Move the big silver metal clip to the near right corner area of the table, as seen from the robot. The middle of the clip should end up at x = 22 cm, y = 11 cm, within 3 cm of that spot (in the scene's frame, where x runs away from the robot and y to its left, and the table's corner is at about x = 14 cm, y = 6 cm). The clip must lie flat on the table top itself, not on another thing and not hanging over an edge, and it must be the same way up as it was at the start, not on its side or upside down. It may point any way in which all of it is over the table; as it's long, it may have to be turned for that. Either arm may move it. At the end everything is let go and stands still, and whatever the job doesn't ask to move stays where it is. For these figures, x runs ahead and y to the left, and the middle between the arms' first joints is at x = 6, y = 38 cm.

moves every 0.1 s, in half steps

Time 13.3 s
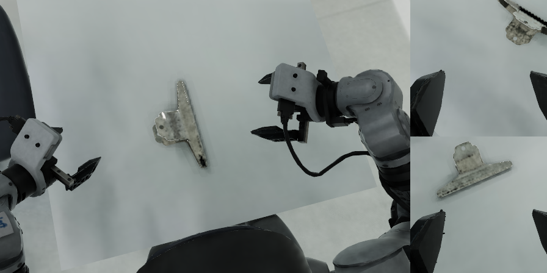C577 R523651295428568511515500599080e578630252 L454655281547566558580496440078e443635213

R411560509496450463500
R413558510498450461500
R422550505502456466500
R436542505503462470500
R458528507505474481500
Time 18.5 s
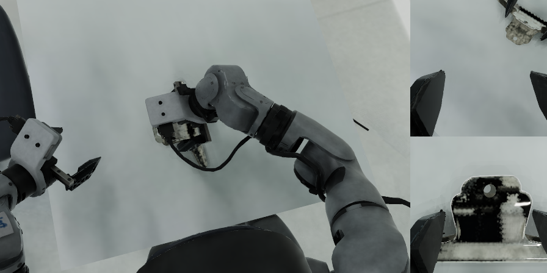C577 R489677293451586486475501597080e546631270 L454655281547566558580496440078e443635213

hold
hold
hold
R500500500500498500460
R500500500500498500460
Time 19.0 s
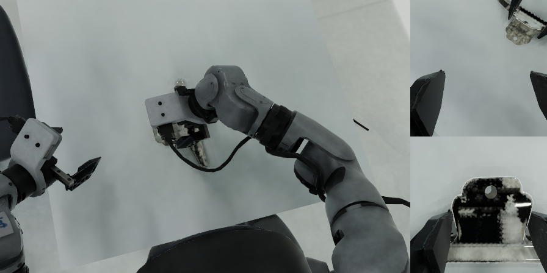C577 R488677293451586486474501597063e546631270 L454655281547566558580496440078e443635213

R500500500500500500460
R500500502500500500460
R500500502500500500460
R500500500500500500460
hold
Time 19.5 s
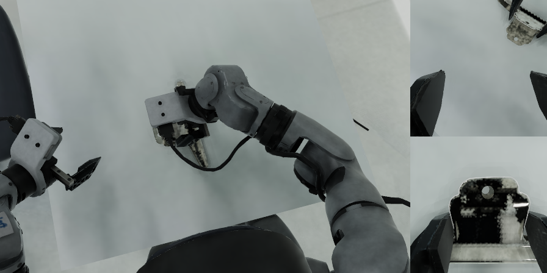C577 R488677293451586486474501597061e547631270 L454655281547566558580496440078e443635213

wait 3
R506480503
R511458506
R540440517
R562430529
R593440528
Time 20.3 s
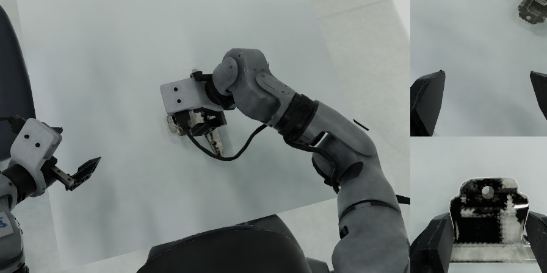C577 R498669296452587487475501597061e554627271 L454655281547566558580496440078e443635213

R608454520
R620470508
R619474502503498507490
R619480492503498507490
R620482486503498507490e586460450
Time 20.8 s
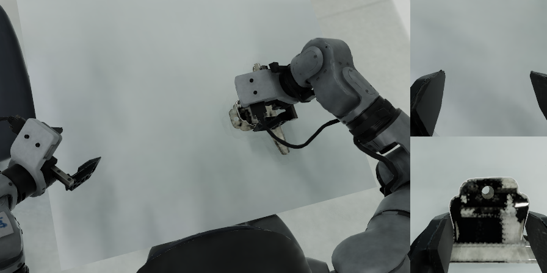C577 R527666296453587486476503597061e574623263 L454655281547566558580496440078e443635213

R619488478505498507490e578454444
R616494471505500507490
R612502464505500507490
R613504466507500507490
R598510472507500505490
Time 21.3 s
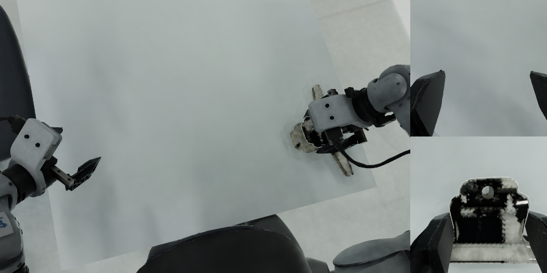C577 R554669286452586485475503597061e588616250 L454655281547566558580496440078e443635213

R583516478507502505490
R555518489506502503490
R539518495e503496496
R520512499e502494502
R516504499
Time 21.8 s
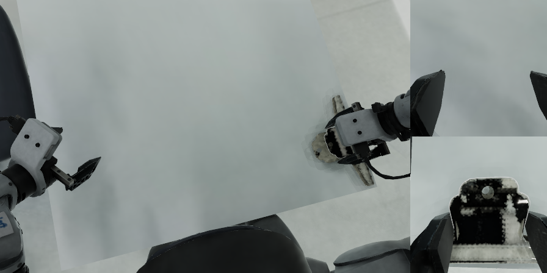C577 R563673283450585486474501597061e589616247 L454655281547566558580496440078e443635213

R510498502
R512496502
R511496504
R511496504
R508498501
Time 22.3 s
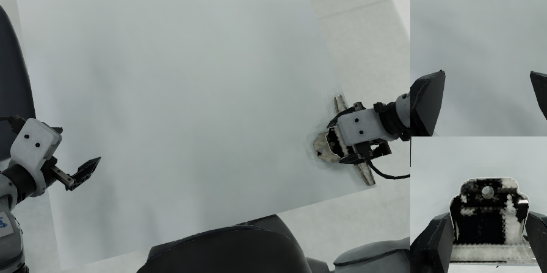C577 R564673283450586487475501597061e589615247 L454655281547566558580496440078e443635213

R504498501
hold
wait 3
R500504500
R498508502
R498510502
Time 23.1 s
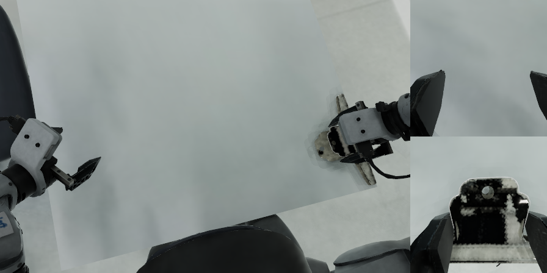C577 R564673283450586488476500597061e589615247 L454655281547566558580496440078e443635213

R496514499
R496516497
R494516499
R494514499500496498490
R496514497
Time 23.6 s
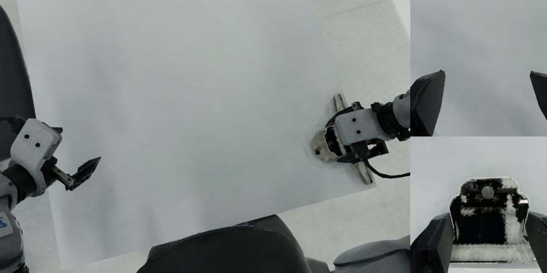C577 R563675284450586488476500597061e588617248 L454655281547566558580496440078e443635213

R499516496
R499516496
R498512498
R498508498
R496506497e499494506
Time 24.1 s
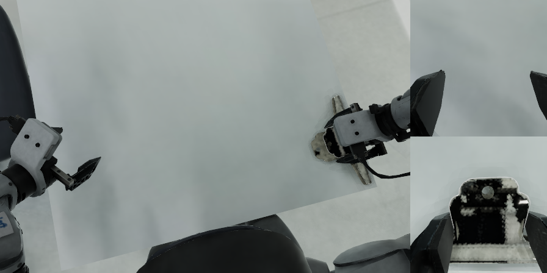C577 R564677284451586488475499597061e588618248 L454655281547566558580496440078e443635213

R496504497e501494506
R497504495
hold
hold
hold
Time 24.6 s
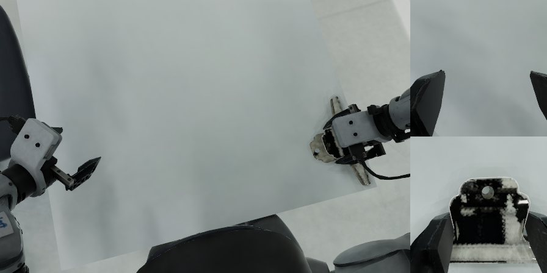C577 R563677283451586487475500597061e588617249 L454655281547566558580496440078e443635213

R500500500500500500520
R500498500500500500520
R500496500500500500516
R500496500
R500486500
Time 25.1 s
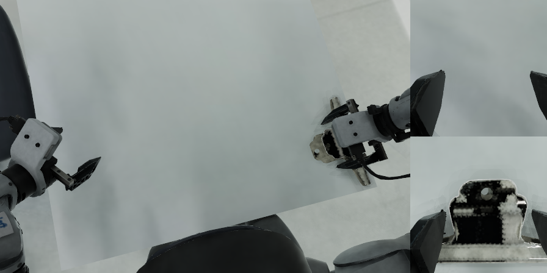C577 R563677283450586487474500597079e588617249 L454655281547566558580496440078e443635213

R500476498
R498474500
R498472502
R502468502
R506466503
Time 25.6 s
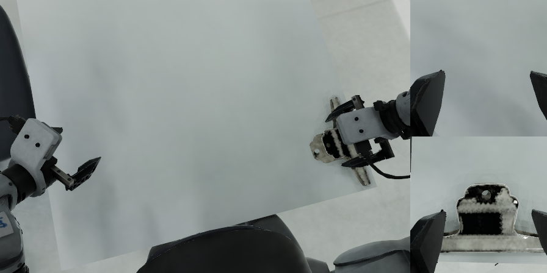C577 R564671283451586487474500597079e590612248 L454655281547566558580496440078e443635213

R504464503
R504466503
R502474502
R505476505
R511474504
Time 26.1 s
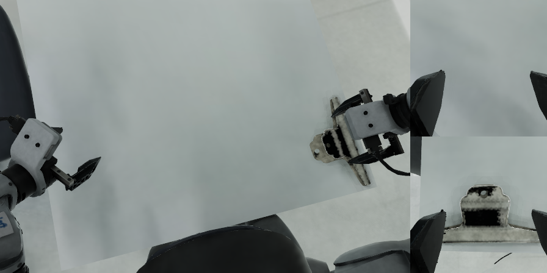C577 R564665284451586487474500597079e591608248 L454655281547566558580496440078e443635213

R513474504e501472504
R508482503e501478504
R504494501
hold
hold
